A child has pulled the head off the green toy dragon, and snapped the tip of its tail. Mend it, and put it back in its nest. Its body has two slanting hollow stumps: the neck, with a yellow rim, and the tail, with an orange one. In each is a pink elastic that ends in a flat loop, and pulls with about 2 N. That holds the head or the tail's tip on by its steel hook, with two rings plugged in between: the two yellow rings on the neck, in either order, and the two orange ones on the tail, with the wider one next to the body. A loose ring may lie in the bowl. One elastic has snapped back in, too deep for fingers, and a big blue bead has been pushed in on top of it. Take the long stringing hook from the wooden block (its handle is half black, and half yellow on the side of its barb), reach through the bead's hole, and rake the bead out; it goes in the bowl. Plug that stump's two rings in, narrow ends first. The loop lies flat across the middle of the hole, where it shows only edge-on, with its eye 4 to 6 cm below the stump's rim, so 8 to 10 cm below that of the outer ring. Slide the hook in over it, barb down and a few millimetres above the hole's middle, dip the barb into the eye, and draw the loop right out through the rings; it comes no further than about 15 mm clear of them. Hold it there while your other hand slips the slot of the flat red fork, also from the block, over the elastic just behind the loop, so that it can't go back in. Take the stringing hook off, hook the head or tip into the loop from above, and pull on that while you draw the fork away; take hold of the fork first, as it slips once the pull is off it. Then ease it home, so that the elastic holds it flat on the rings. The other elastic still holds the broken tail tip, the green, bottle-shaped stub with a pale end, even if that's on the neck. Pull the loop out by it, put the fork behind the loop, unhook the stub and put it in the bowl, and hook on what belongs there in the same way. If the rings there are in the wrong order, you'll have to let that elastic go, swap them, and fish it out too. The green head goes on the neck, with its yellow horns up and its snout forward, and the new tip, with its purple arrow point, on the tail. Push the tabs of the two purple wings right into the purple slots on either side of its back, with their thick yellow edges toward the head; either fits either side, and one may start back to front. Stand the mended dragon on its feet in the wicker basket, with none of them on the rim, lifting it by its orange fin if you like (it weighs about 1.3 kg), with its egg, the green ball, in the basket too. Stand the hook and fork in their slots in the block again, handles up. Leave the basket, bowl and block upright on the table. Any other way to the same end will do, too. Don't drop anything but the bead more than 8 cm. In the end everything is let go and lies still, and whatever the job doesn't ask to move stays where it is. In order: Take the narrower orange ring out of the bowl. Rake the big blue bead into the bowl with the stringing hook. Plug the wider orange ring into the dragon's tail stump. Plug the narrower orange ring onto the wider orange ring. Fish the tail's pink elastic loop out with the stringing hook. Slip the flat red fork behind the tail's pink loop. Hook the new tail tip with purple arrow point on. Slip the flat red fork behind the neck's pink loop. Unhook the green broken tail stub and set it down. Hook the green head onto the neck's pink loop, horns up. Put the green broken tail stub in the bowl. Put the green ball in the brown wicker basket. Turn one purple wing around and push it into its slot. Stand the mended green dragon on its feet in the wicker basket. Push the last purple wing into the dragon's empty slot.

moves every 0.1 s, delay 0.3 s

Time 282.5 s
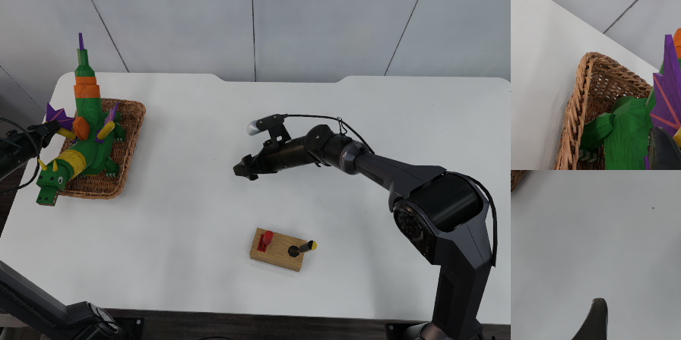C564 R489683345433572516564546561075 L373675368534542584576435501025

L493494500
L494494500
L495495501
L496495501
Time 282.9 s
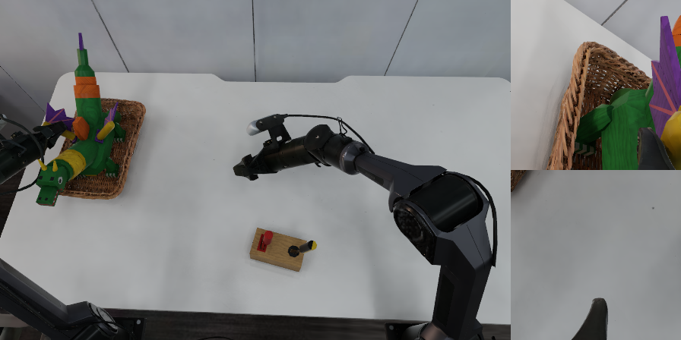C564 R489683345433572516564546561075 L374677368535542584576435501031

L497496501
L498497500
L499497500
hold
hold
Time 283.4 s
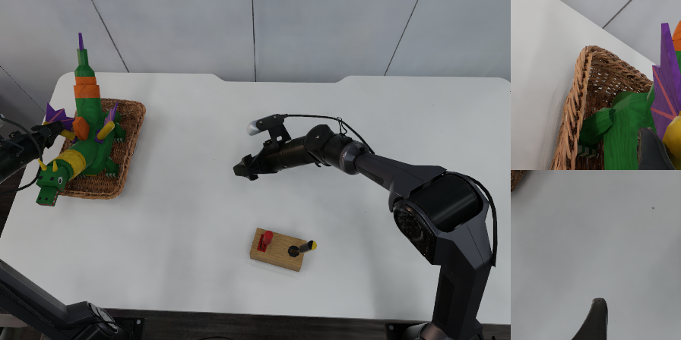C564 R489683345433572516564546561075 L373676368534542584576435501031

hold
hold
L496494489
L492488478
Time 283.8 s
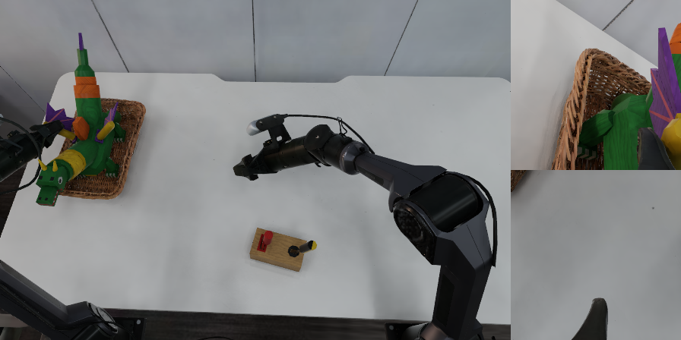C564 R489683345433572516564546561075 L373675368534542584576436501031

L491481471
L493478470500502499500
L500469480
L504461489499502498500
L506455494498502498500
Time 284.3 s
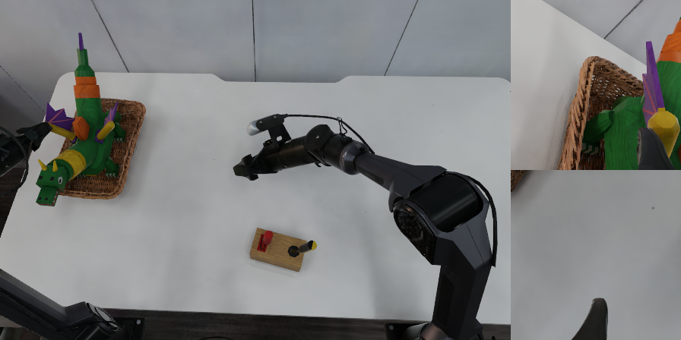C564 R489683345433572516564546561075 L369669363532541586578437501031

L506452497
L505470498
L505488498
L504501498
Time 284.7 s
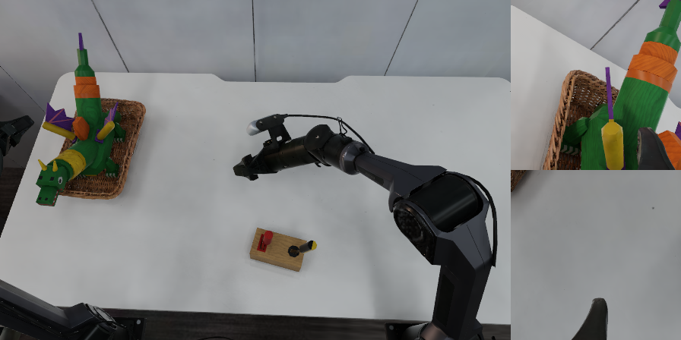C564 R489683345433572516564546561075 L368653359533540586577437500031

L503505498
L503504499
L503504499
L502503499
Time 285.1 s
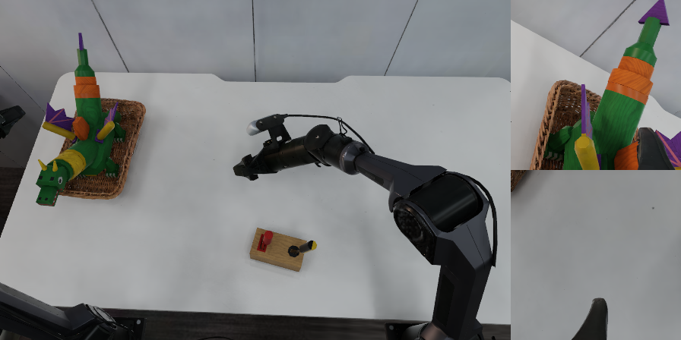C564 R489683345433572516564546561075 L368649359534540585577436500031

L501503499
L501502500
hold
hold
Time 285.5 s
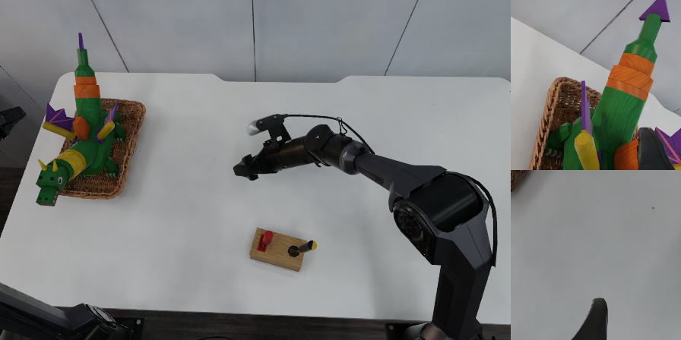C564 R489683345433572516564546561075 L369649359534541585577436500031

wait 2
R518487496500503499500
R537474492500505497500
R551464492501507497500
R555462493501508496500
R556463494502509496500
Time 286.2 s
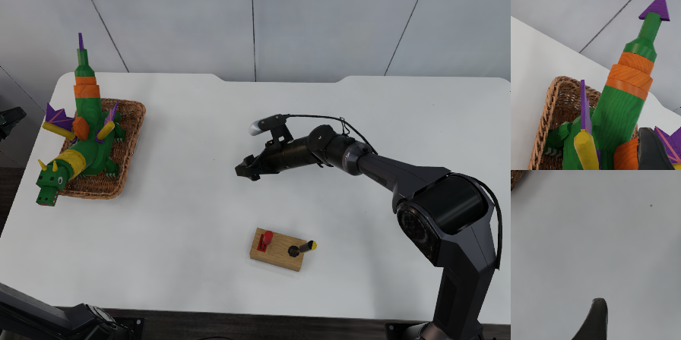C564 R491681344433573517565546560075 L369649359534541585577436500031

R556464495502510495500
R556465497503511495500
R557465499504512494500
R538478499503508495500
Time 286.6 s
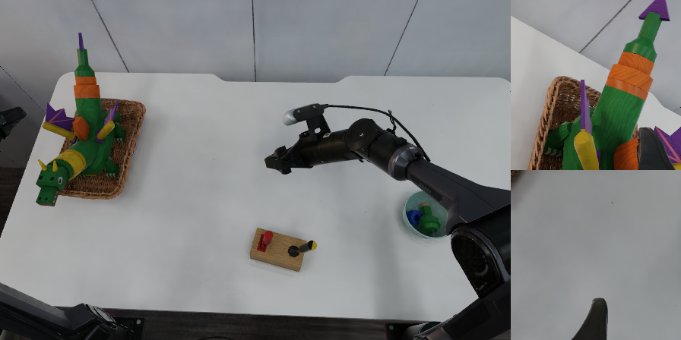C564 R510667342438574525573541555075 L369649359534541585577436500031

R519491499501504497500
R506501499
R500503499
R499502499
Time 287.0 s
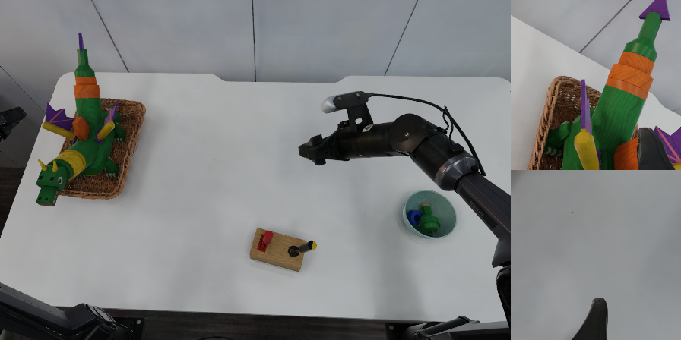C564 R526656342446576536581535548075 L369649359534541585577436500031

hold
hold
hold
hold
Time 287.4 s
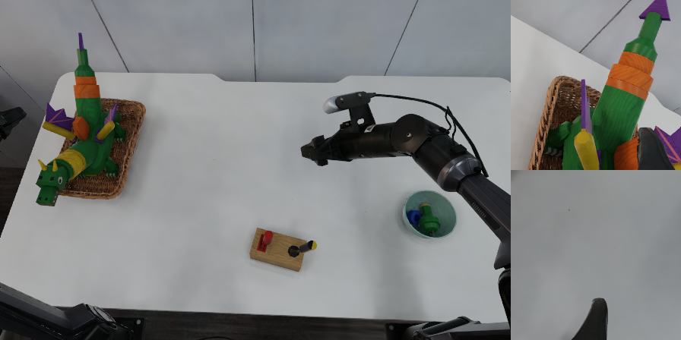C564 R526656342446577535581535548075 L369649359534541585577436500031

hold
hold
hold
hold
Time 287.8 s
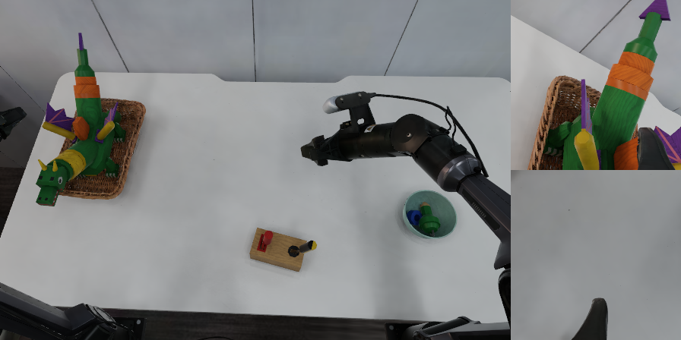C564 R526656342446577535581535548075 L369649359534541585577436500031

hold
hold
hold
hold
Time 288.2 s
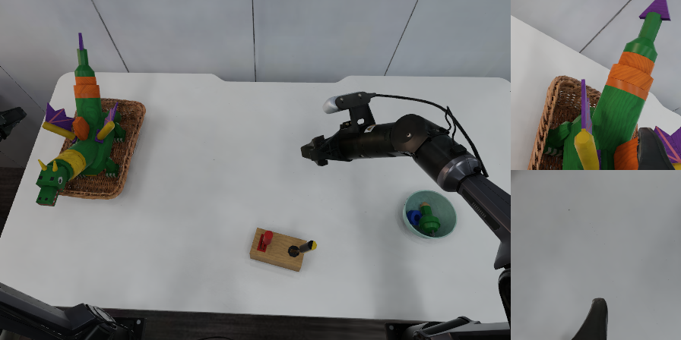C564 R526656342446577535581535548075 L369649359534541585577436500031

done
